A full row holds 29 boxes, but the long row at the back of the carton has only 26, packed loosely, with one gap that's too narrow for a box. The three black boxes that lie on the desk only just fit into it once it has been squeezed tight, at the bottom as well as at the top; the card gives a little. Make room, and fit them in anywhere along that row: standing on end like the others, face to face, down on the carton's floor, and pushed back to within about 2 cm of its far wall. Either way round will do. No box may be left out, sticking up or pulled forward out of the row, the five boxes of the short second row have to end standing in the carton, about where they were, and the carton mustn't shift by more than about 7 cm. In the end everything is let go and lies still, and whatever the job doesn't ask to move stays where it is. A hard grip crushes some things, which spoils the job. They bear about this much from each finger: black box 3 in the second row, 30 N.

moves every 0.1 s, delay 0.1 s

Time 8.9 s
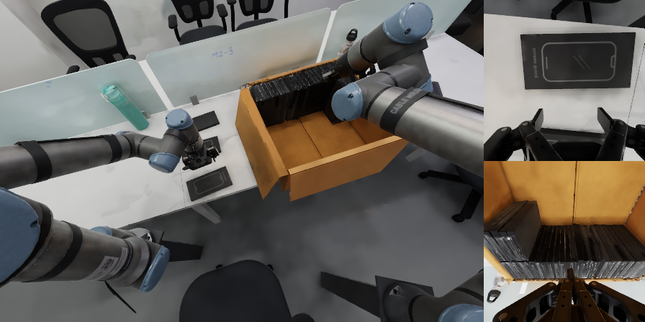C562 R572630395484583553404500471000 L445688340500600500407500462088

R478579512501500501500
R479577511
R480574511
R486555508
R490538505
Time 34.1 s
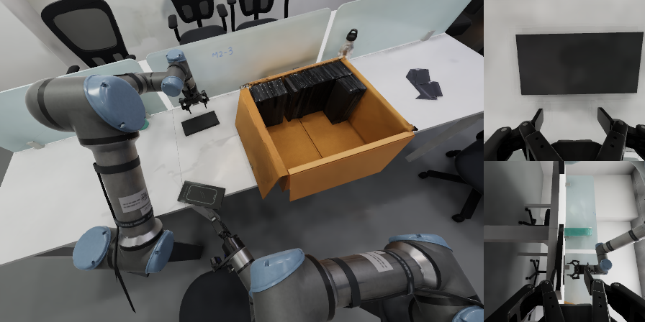C562 R457690285441502580497400500050 L425692428500600499407500463088

R511512542
R509506533
R506503523
R503501513
R501500506
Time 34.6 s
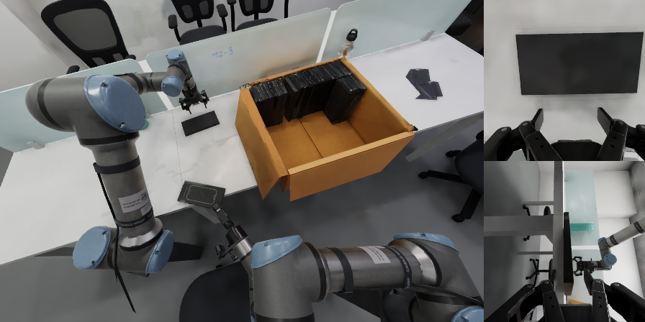C562 R460694295441500581500400500050 L425692428500600499407500463088

R500500503
hold
hold
hold
hold
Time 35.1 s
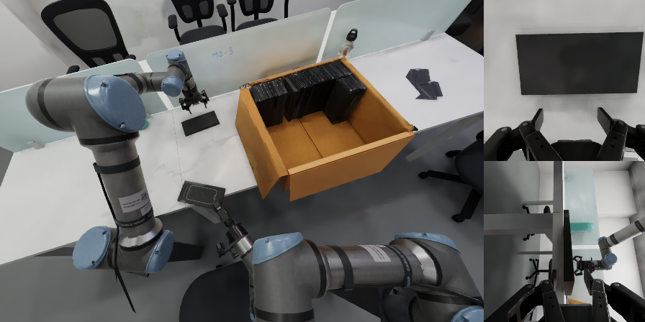C562 R460694296441500581500400500050 L425692428500600499407500463088

hold
R500500499500500500460
R500500499500500500460
R500500499500500500460
hold
R500500500500500500461
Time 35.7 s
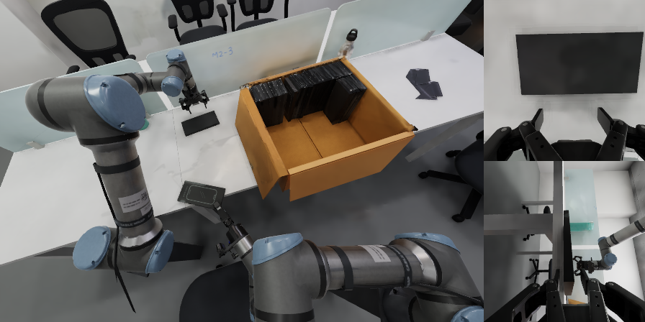C562 R460694296441500581500400500032 L425692428500600499407500463088

R500500500500500500475
R500500500500500500486
R500500500500500500488
R500500500500500500488
R500500500500500500488
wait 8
R501485501
R501471501
R507449508500499496490 L501506499
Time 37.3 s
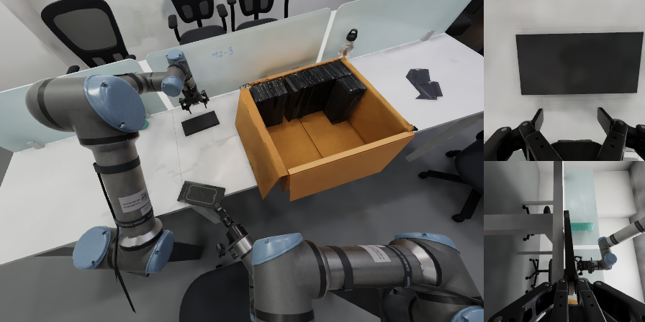C562 R460693296441500581500400500011 L425692428500600499407500463088

R512432515500498492490 L502512497501501500500
R520417525500496487490 L503516496
R526407532500495483490 L503520494
R531401537500495481490 L506516488
R534398540500495480490 L508511483500502500500
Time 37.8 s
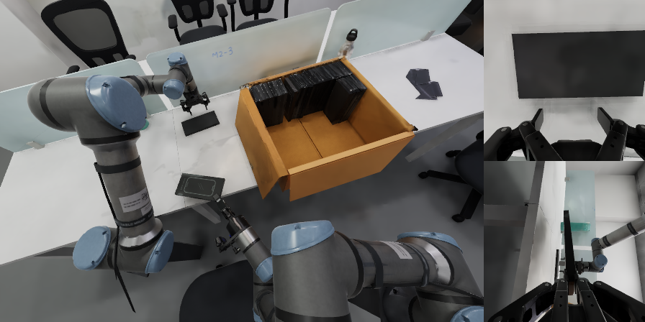C562 R464673301439506579490400500011 L426695427500600500407500463088

R536397541501494479490 L513507473500506500500
R537397542501494479490 L517502466500510500500
R538396542501494479490 L522499454500516500500
R538396542500494479490 L525499445500520500500
R539396542500494478490 L525499430500519500500
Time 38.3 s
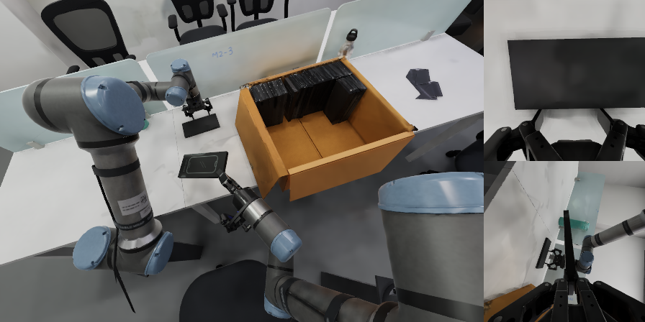C562 R473642313437519576469405498011 L430698419500600500404500471088

R540396543500494478490 L523499419500516500500
R544400544501493476490 L520499410500510500500
R547404545501492475490 L518499403500506500500
R553414546502491474490 L516499400500503500500
R557423547502490472490 L515499398
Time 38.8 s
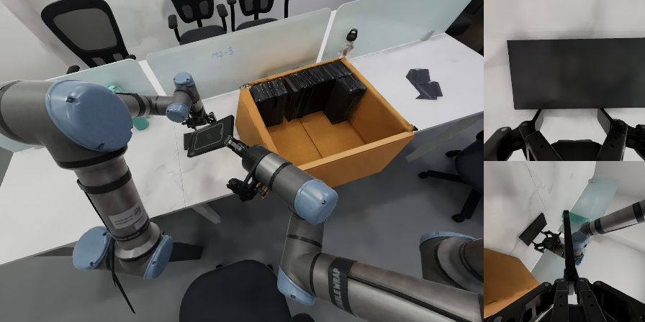C562 R484613327439533572447415494011 L437698395500600499401500485088

R563437549502489470490 L514499397
R567448550503488468490 L514499397
R573462552503486466490 L513499397
R578473553504485465490 L513499397
R585486555504483462490 L515499399501505500500
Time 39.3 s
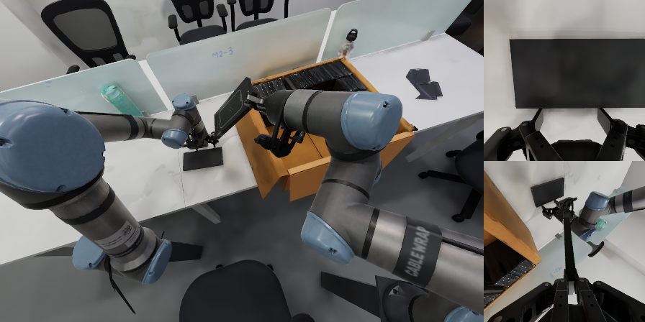C562 R502596342444551566424437484011 L441697365500600499401500486088

R590496557504482461490 L517500402501510500500
R595504559504481459490 L517500409501517500500
R598509560504480458490 L517500416500523500500
R592512556504481460490 L513500426500525500500
R585513552504482462490 L510500434500526500500
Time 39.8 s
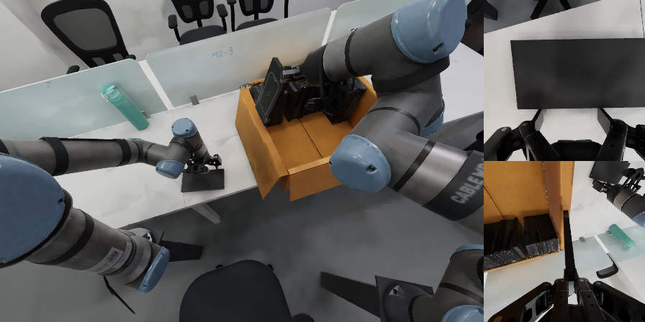C562 R529595360458568560410473466011 L447697336500600500400500498088

R562509538503487473490 L507500443500524500500
R541506525502491482490 L504500450500522500500
R524503514501495490490 L504491468500516500500
R512501507500498495490 L503483485500511500500
R506500503 L503472497500506500500
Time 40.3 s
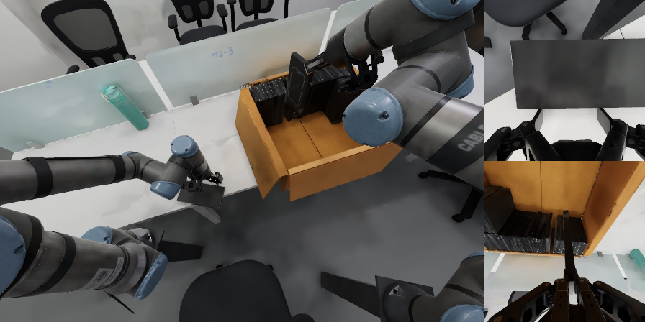C562 R546597371470576557411499454011 L449697320500600500402500521088

R503499502 L503463504500503500500
R502499501 L503468506
L502476505
L501486503
L501492502
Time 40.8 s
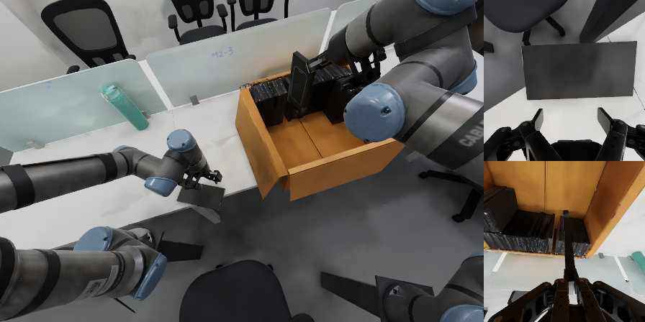C562 R547597371471577557411500454011 L450689320499600499403500525088

L500497501
hold
hold
L500503500
L500503500
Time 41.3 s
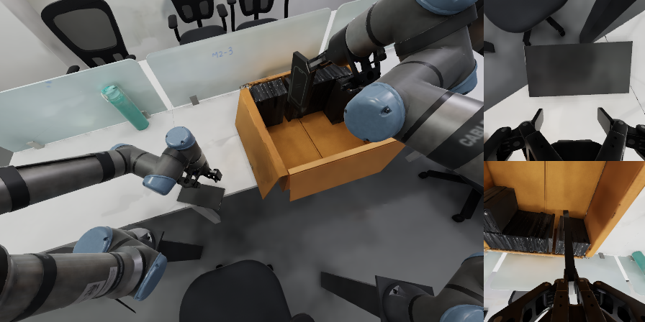C562 R547597371471577557411500454011 L450687321500600500403500525088

L500503499
L500502499
L500501499
L500500499
hold
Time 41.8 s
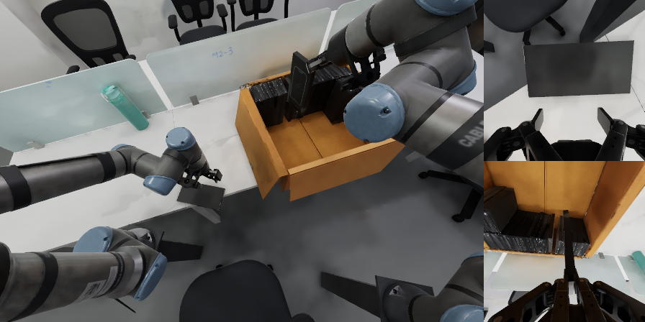C562 R547597371471577557411500454011 L450687321500600500403500525088

hold
R491501504503504492490
R482502508507507484490
R471504513511512475490
R463505517513515468490
R458508522514514467490
R456511526514512467490
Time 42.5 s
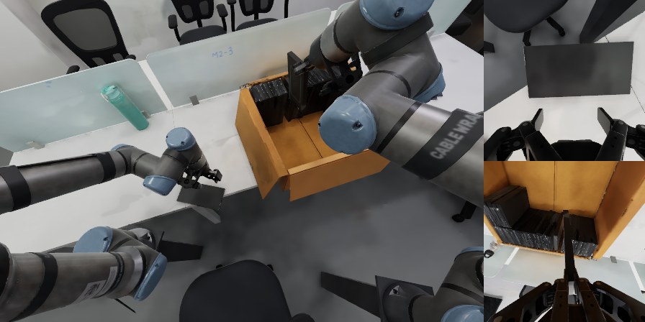C562 R541598374489576564409519462011 L450687321500600500403500525088

R458514529512508471490
R461517531510504475490
R471520525507502482490
R480522518504501488490
R488519511502500493490
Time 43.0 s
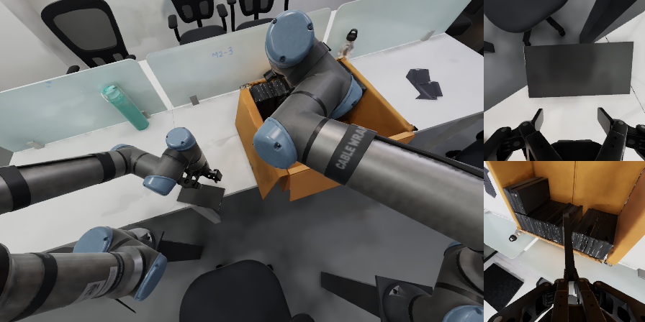C562 R530603382515567573416548473011 L450687321500600500403500525088

R492515505501500496490
R492512502
R490512499
R499509501498500505490
R509507504496500511490
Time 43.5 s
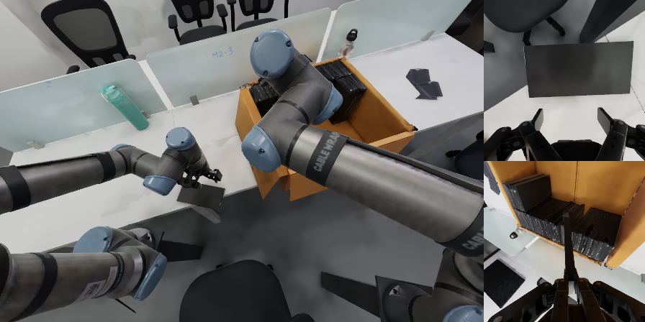C562 R527607383518565573418552474011 L450687321500600500403500525088

R510505504496500511490
R511502504497501509490
R507500502499501506490
R504500501
R502500501
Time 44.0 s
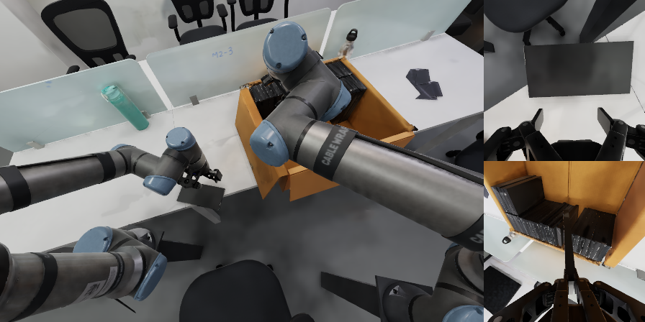C562 R529608384512569571414544473011 L450687321500600500403500525088

hold
hold
hold
R512500502499499507490 L489496511
R522501503498499514490 L477492521
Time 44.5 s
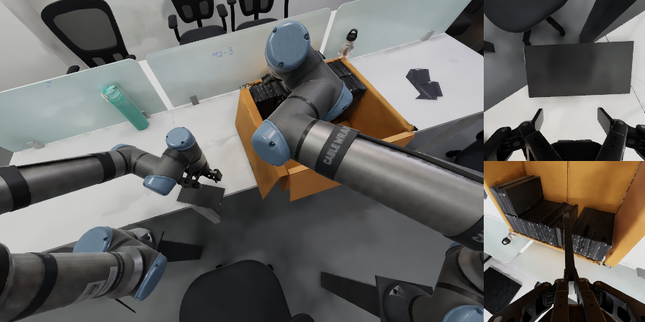C562 R529608384512569571413542473011 L450687321500600500403500525088

R533503506497498521490 L464487534
R539506509497498526490 L455483544
R538513519498498527490 L448481550
R534520528500497527490 L445479553
R529529532501497524490 L443479555
